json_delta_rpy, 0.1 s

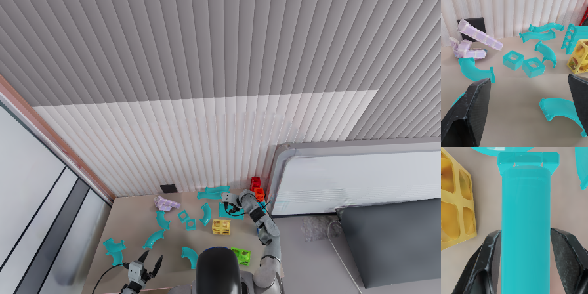R 372 -74 80, 11 47 -88, 97 -26 -1, 39. L 167 272 175, 88 -41 -24, -41 -91 6, 62. Camera -47 -11 1051, 66 -4 -75, -10 -99 -3

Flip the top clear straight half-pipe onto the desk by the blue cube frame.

{"right": {"position": {"x": 0.7, "y": -0.2, "z": 6.0}, "grip": 0.00}, "left": {"grip": 0.72}}
